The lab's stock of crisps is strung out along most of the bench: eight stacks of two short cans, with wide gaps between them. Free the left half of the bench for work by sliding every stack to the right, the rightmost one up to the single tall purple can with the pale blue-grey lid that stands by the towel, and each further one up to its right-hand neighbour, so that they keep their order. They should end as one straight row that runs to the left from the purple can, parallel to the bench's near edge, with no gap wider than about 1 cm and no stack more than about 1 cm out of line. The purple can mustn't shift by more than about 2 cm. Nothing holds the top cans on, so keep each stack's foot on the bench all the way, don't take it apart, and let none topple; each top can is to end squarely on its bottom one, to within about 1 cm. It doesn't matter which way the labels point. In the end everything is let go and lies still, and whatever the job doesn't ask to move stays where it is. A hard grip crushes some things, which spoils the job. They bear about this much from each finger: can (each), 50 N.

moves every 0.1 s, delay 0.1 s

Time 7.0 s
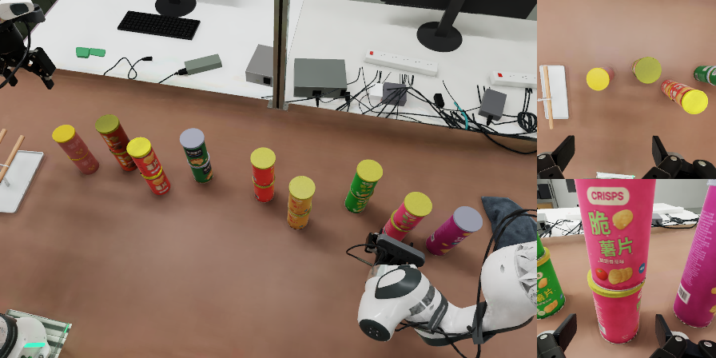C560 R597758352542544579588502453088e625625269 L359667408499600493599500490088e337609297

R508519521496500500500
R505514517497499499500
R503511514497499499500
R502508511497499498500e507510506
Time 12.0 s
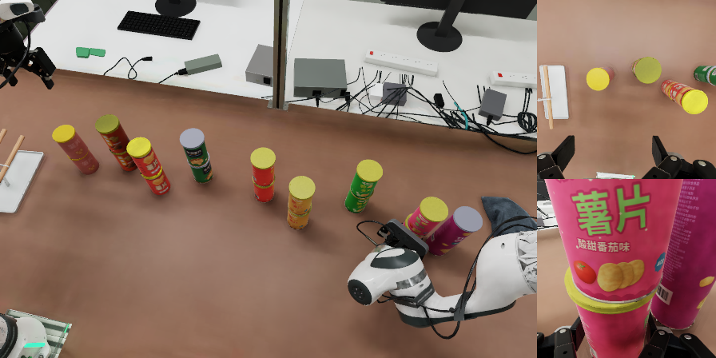C560 R612767358564546562570500428067e636642278 L359667408499600493599500490088e337609297

R507500492500507502490
R506500492499506502490
R505500492499505501490
R508500492499507501490
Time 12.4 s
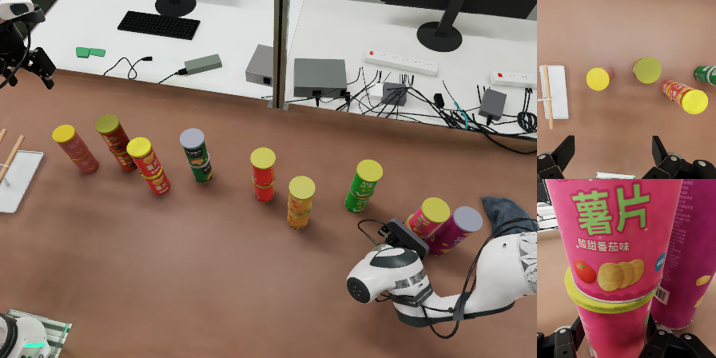C560 R613767357565546560568501426067e638644278 L359667408499600493599500490088e337609297

R509501491499508501490
R506501494499506501490
R504501496499504500490
R503501496499503500490
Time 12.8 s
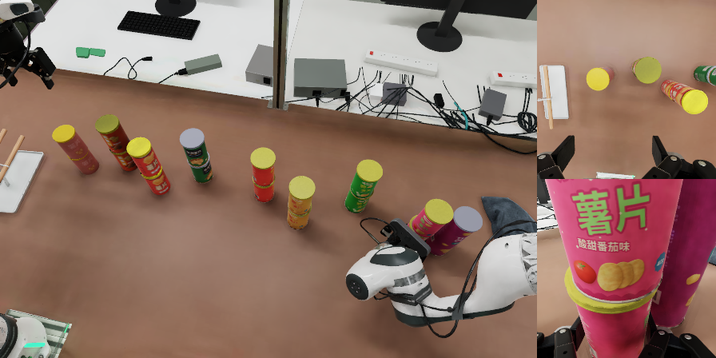C560 R615767356568546557564501423067e640646278 L359667408499600493599500490088e337609297

R502501496e505504499
R505500495499504500490
R507499495499506500490
R506499496499505501490
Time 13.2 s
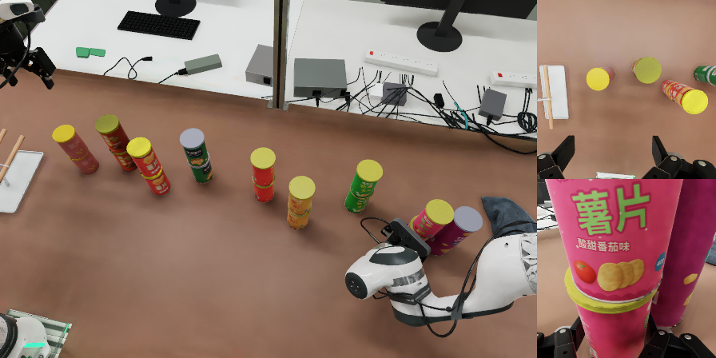C560 R616767356569546555562501422067e640647278 L359667408499600493599500490088e337609297

R503499497499503501490e506505498
R502499498
R501499498
R503500498
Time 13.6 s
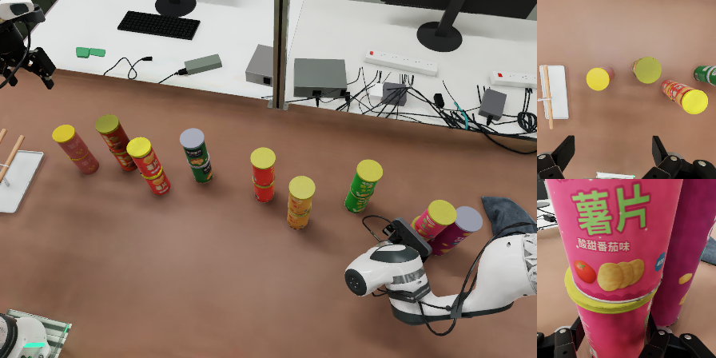C560 R617767355571547553560501420067e641648277 L359667408499600493599500490088e337609297

R506501497
R505501497
R504501497e505505498
R502501498e505505499
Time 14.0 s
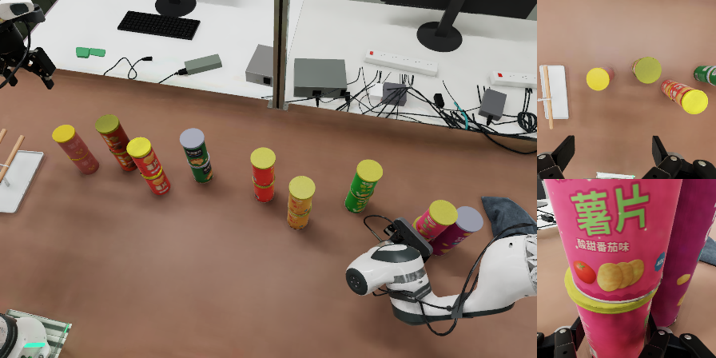C560 R618767355571547552559501419067e642648277 L359667408499600493599500490088e337609297

R501501498
hold
hold
hold
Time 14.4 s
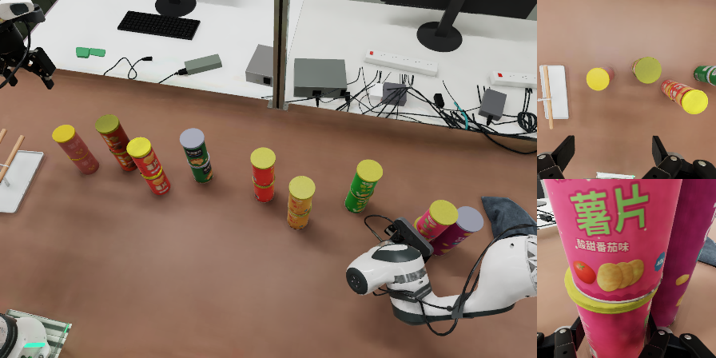C560 R618767355571547552559500419067e642648277 L359667408499600493599500490088e337609297

hold
hold
hold
hold
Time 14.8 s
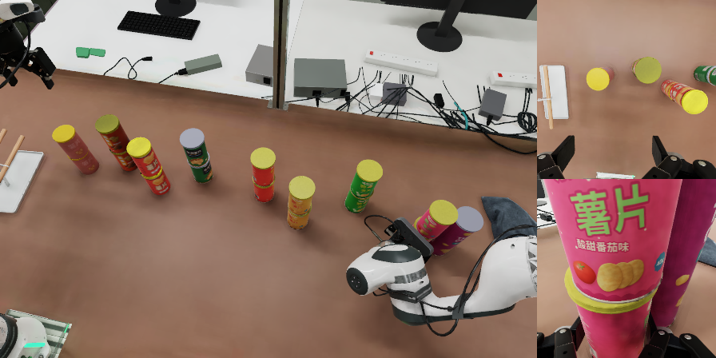C560 R618767355571547552559500419067e643649276 L359667408499600493599500490088e337609297

hold
hold
hold
hold
R500501499500501500522
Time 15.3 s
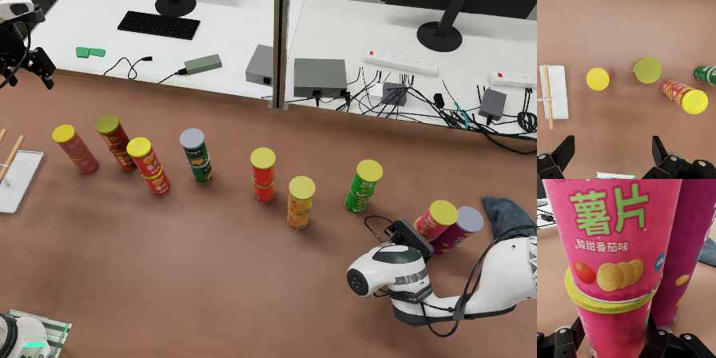C560 R618767355571547552559500420067e643649276 L359667408499600493599500490088e337609297

R500501499500501500522
R500501499500501500522
R500500500500501500516
R500498501
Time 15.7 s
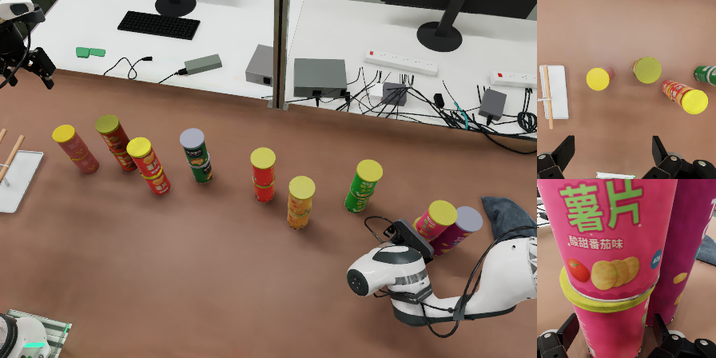C560 R618768354571548552559500419086e644649276 L359667408499600493599500490088e337609297

R500496503
R499496503
R499496503
R499496503
R499497503
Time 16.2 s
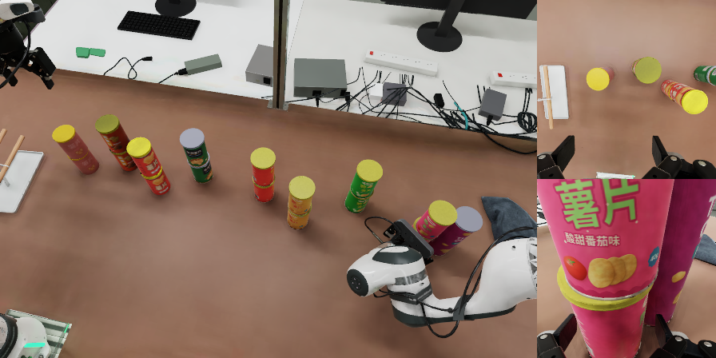C560 R618768354571548552559500419088e644650276 L359667408499600493599500490088e337609297

R499497502
R500498502
R491494496
R481491490
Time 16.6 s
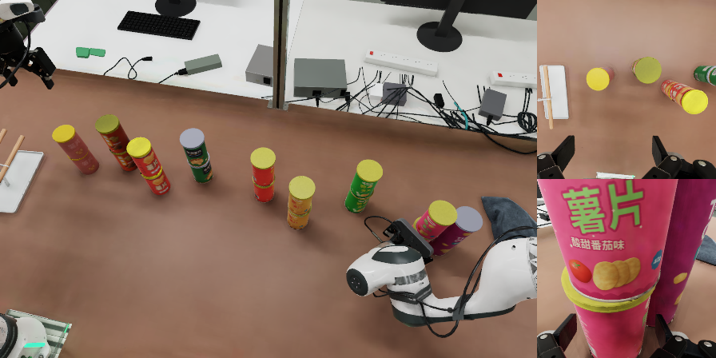C560 R618767354571548552559500419088e643650277 L359667408499600493599500490088e337609297

R460484486500498499500
R442479484500497499500
R436480491501489499500e483498515
R437484501501482500500e487496509
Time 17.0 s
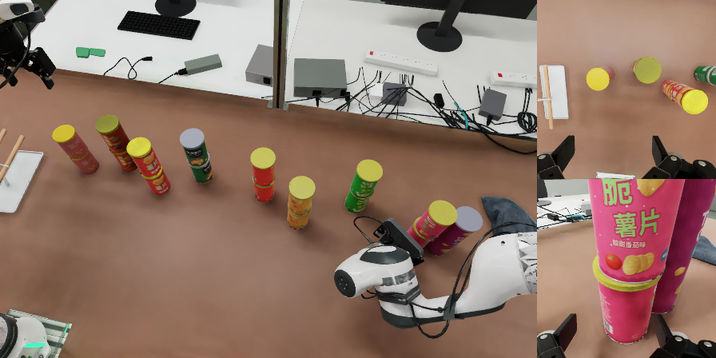C560 R607763352570548553560499420088e640649279 L359667408499600493599500490088e337609297

R449491507500477500500
R460494513500474500500
R466496517500472500500
R470496518500471499500
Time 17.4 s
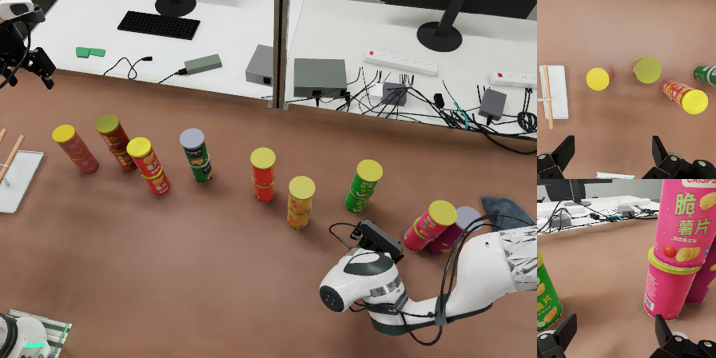C560 R589759355557548567575501434088e637648282 L359667408499600493599500490088e337609297

R471495519500470498500
R470495519501470498500
R467495518501473497500
R465495517501476497500e483479498
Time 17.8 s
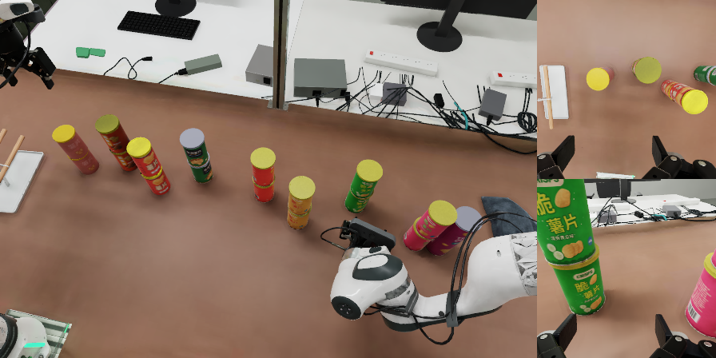C560 R578759362536549580591502458088e638646279 L359667408499600493599500490088e337609297

R468496515501484497500e477482505
R471496515502489497500
R479495512502493497500
R487497508502495498500
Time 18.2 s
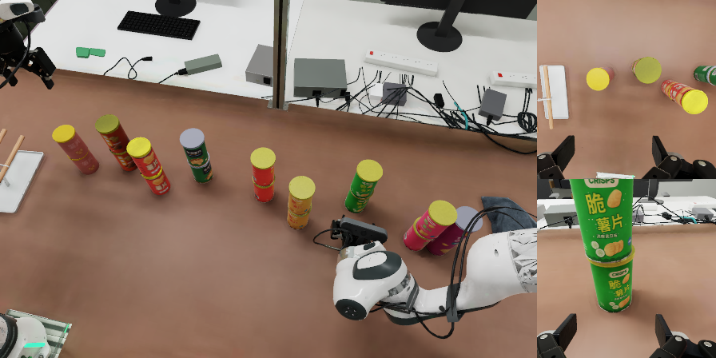C560 R568759365525548584596502470088e636644279 L359667408499600493599500490088e337609297

R496498505501496498500
R503499503500497498500
R504500502
R504499502500498498500
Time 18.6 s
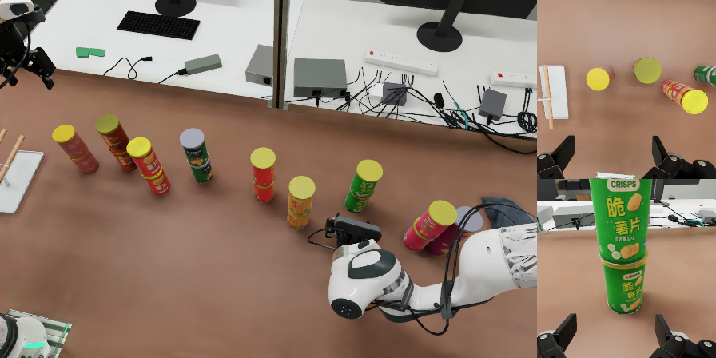C560 R566758366524548585596501472088e634644281 L359667408499600493599500490088e337609297

R503498502
R501498502
R499498501
hold
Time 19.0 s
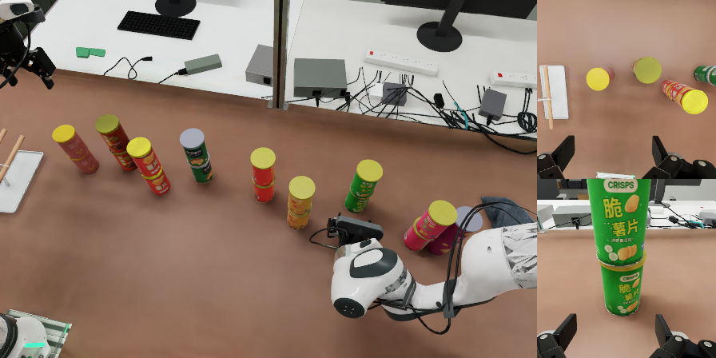C560 R567758367523548585596500473088e633642280 L359667408499600493599500490088e337609297

R498501500
R498502499
R499502499
hold
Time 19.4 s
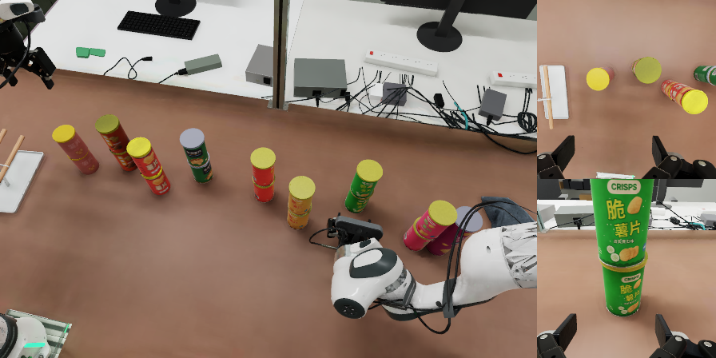C560 R567758367523547585597499474088e632641280 L359667408499600493599500490088e337609297

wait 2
R505501514
R510503528
R512504534
R511510536e498509509
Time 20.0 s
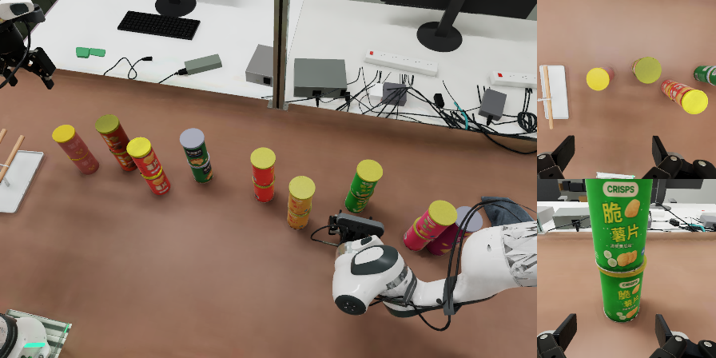C560 R568758370523546585597499474088e632642281 L359667408499600493599500490088e337609297

R508514533e496511512
R505516529
R502515525
R501514518
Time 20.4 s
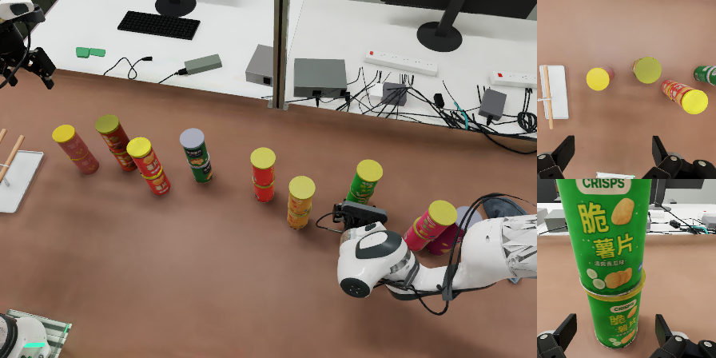C560 R572759380524546586596500473088e630643283 L359667408499600493599500490088e337609297

R500514512e497510509
R499516508e497509508
R498515506
R498512504
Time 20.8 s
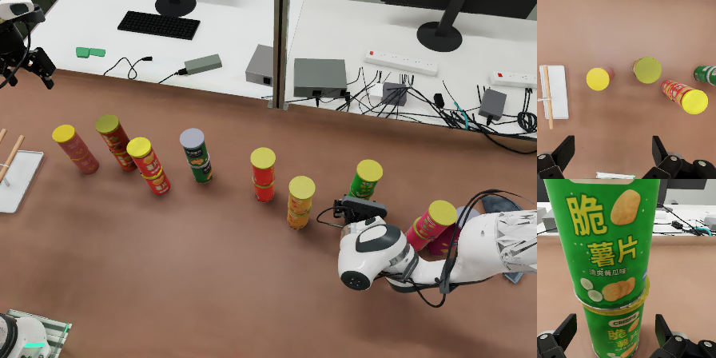C560 R573761384524546586597499474088e628643284 L359667408499600493599500490088e337609297

R498510502
R498509500e500505503
R499509500e501505503
R499509499
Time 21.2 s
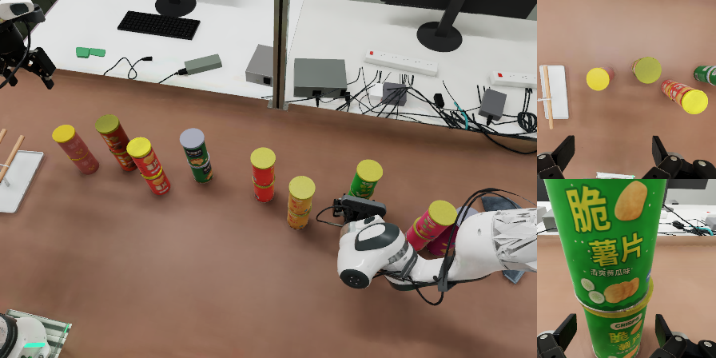C560 R573762385523546586597499474088e627644285 L359667408499600493599500490088e337609297

R499509501
R500509503
R499507503
R499506503e499504503
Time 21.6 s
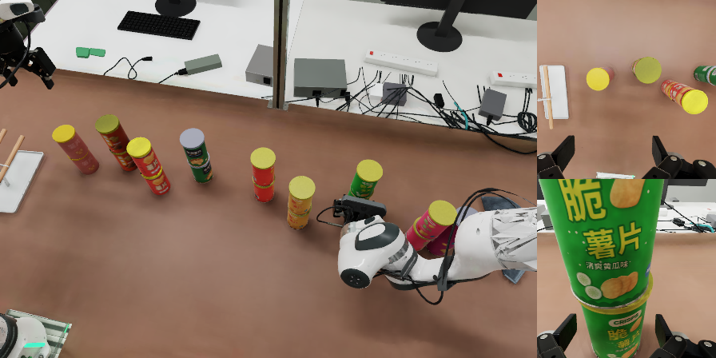C560 R573763385523547585597499474088e627644286 L359667408499600493599500490088e337609297

R498505502e499503503
R498504501
R499505502
R500506503
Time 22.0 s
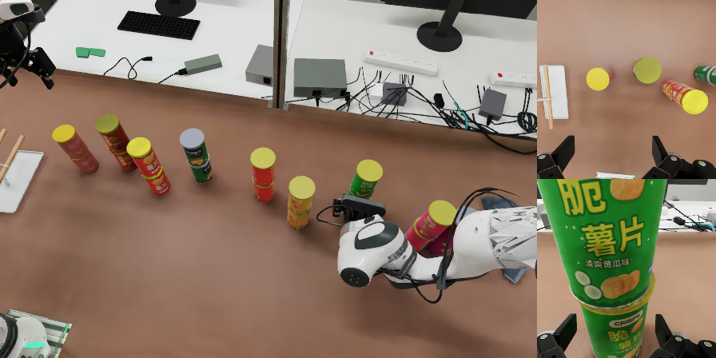C560 R573764386523547585597499474088e626644286 L359667408499600493599500490088e337609297

R500506503
R500505503
R499504502
R499504501
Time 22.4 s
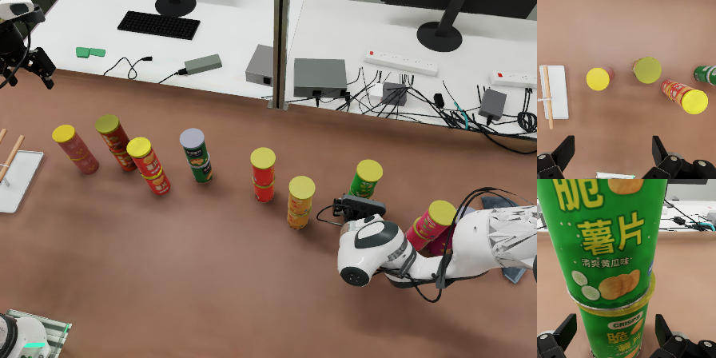C560 R574765386523547585597499474088e626645287 L359667408499600493599500490088e337609297

R499505502
R500507503e495502504
R500507503e495501504
R499505503
R498501502
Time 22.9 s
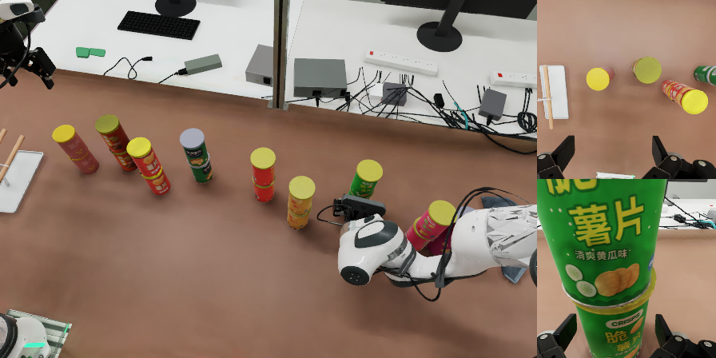C560 R574766387523547585596500474088e625645288 L359667408499600493599500490088e337609297

hold
hold
hold
hold
R501500500500500500460
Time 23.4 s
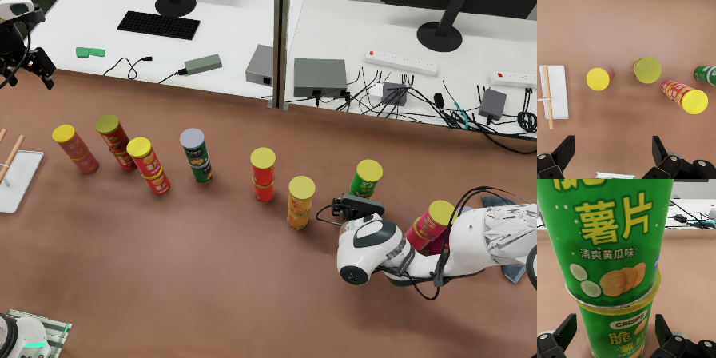C560 R573767387523547585597500474088e625645288 L359667408499600493599500490088e337609297

R500500500500500500460
R500500500500500500460
R500499500500500500460
R504495492500503500460
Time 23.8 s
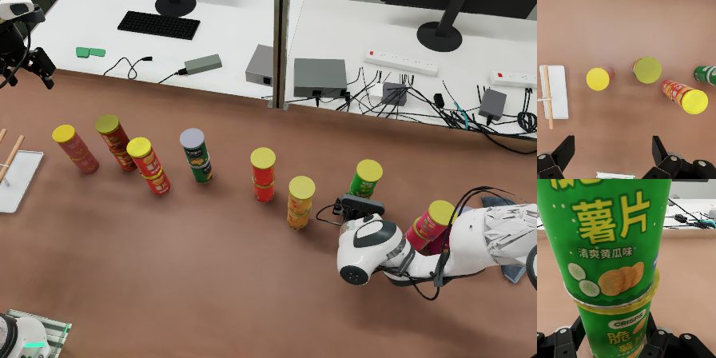C560 R573767387523547585597500474066e625645288 L359667408499600493599500490088e337609297

R508491484500507500460
R516491469500513500460e489480492
R524490454500519499490e487476490
R529491446500522498490
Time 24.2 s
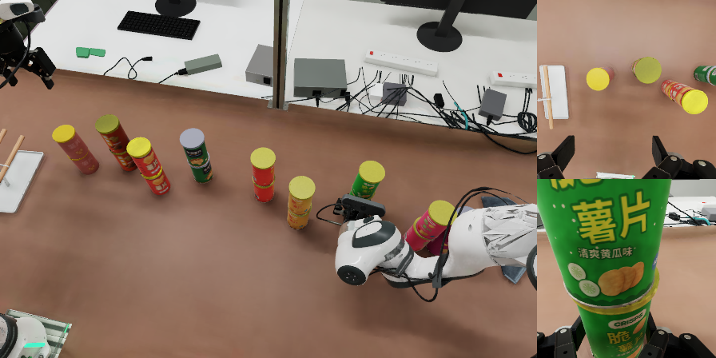C560 R575767385528548583595502467066e624645288 L359667408499600493599500490088e337609297

R532491443500523497490
R533492447500524497490
R534494451500524497490
R534497457500523497490
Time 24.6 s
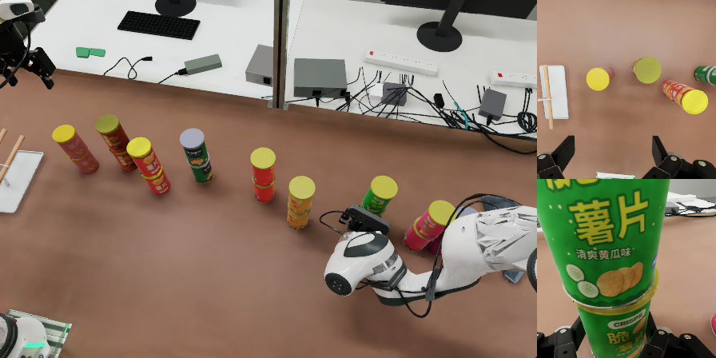C560 R583767372546548575584502446066e622642287 L359667408499600493599500490088e337609297

R534500461499523497490
R530500467499520497490e504506502
R525501472498517498490e508510503
R518500478498513498490
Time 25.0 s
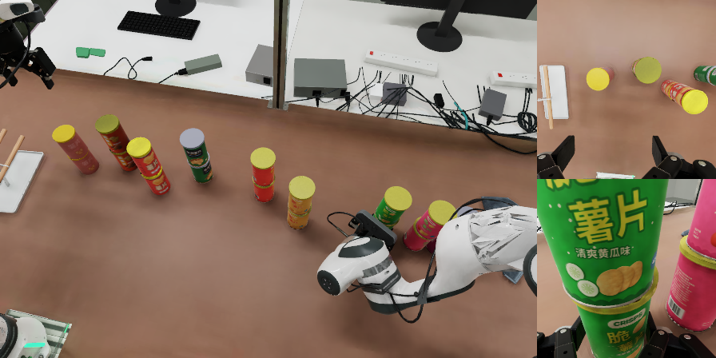C560 R591767364561547564572502430066e621642288 L359667408499600493599500490088e337609297

R513500481498511499490
R511500484497509500490
R510501487497508500490e516514501
R508501488497507500490e516513500
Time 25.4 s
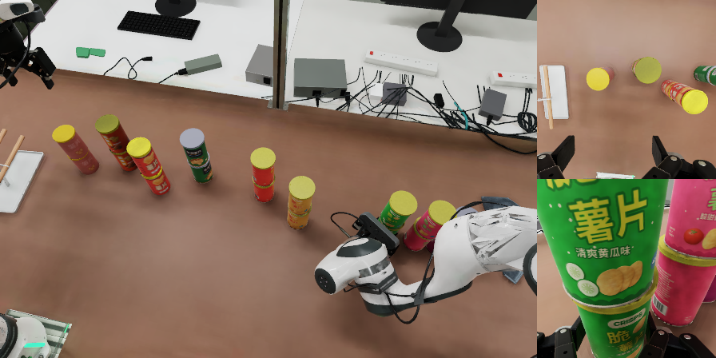C560 R594767362566546559566502425066e622644289 L359667408499600493599500490088e337609297

R507502489497506499490
R505501491497504499490
R504501491497503499490
R506502490497505499490
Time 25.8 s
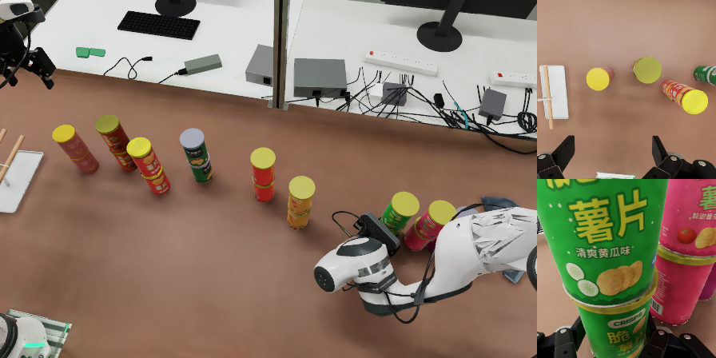C560 R595767361568546558564502423066e623646289 L359667408499600493599500490088e337609297

R509502489497506499490
R508502490497506500490
R506502491497505500490e510509500
R505502492497504500490e510508499
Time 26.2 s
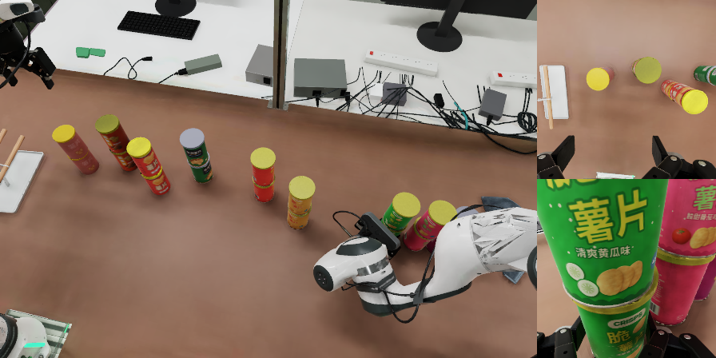C560 R596767360569546556562502422066e624647289 L359667408499600493599500490088e337609297

R505502492497503500490
R506502492497503500490
R508501491497503499490
R507501491497503499490
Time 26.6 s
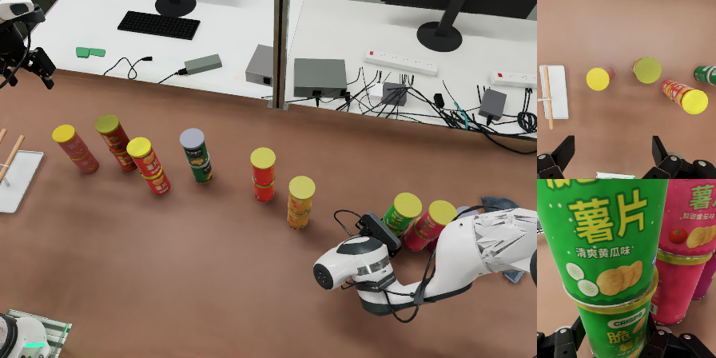C560 R597767360570546555561503420066e625648289 L359667408499600493599500490088e337609297

R506501492497502499490e509505498
R504501492497501499490e508504498
R503501493497501499490
R505501493497501499490
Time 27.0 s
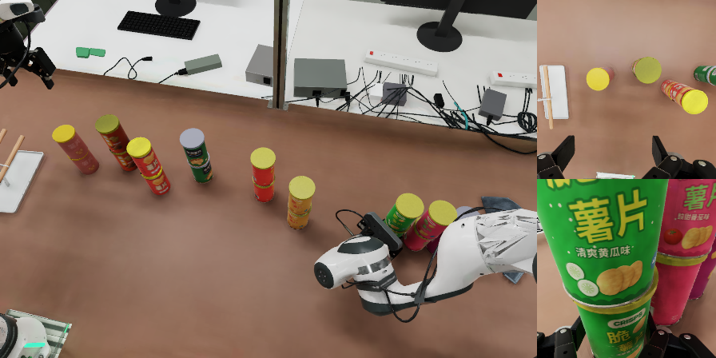C560 R598767360571546553559503419066e626648289 L359667408499600493599500490088e337609297

R507502492497500499490
R506501493
R505501493e509503497
R503501493e508503497
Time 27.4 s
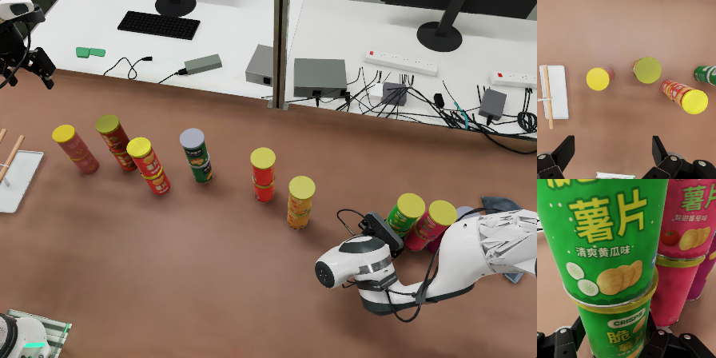C560 R599767359571546552559502419066e627649289 L359667408499600493599500490088e337609297

R502501494
R501501494
R501501495
R500501495
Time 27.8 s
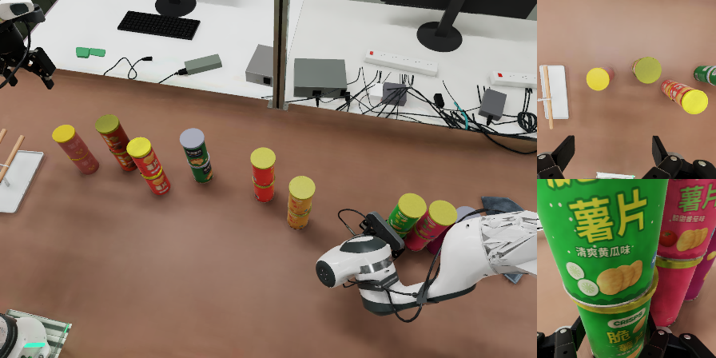C560 R600767359572547552558501419066e629649288 L359667408499600493599500490088e337609297

R500501497
R499501498
hold
hold
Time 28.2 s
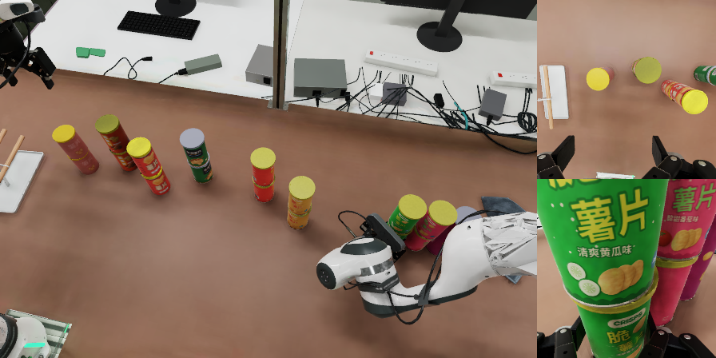C560 R600767358572547552559500419066e629649288 L359667408499600493599500490088e337609297

hold
hold
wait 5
R499501501500500500523
R499501501500500500523
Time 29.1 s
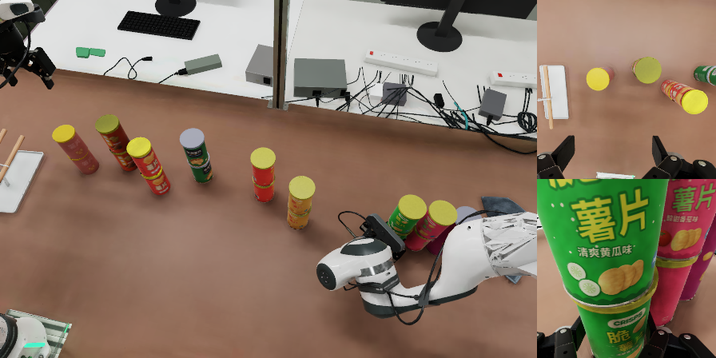C560 R600767357571547552559500419066e629650288 L359667408499600493599500490088e337609297

R499501501500500500523
R500501501500500500517
R501498503501500500505
R503495504
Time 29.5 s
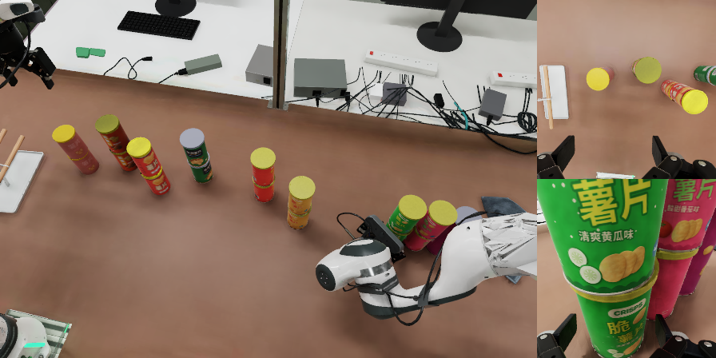C560 R599768357571548552559499419088e630651288 L359667408499600493599500490088e337609297

R504494504
R504495504
R503495503
R502495503
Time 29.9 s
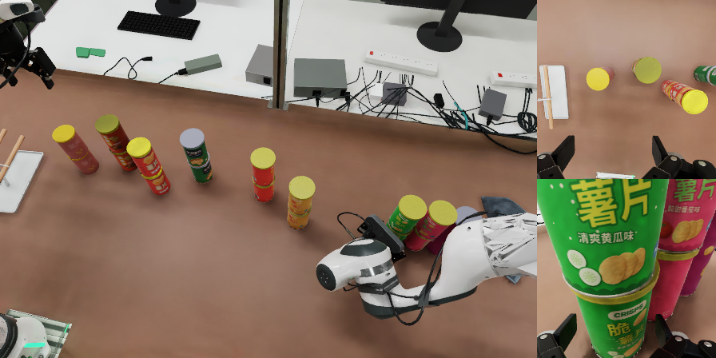C560 R599768357571548552559500419088e630651288 L359667408499600493599500490088e337609297

R501495502
R501496501
R492492496
R483488490
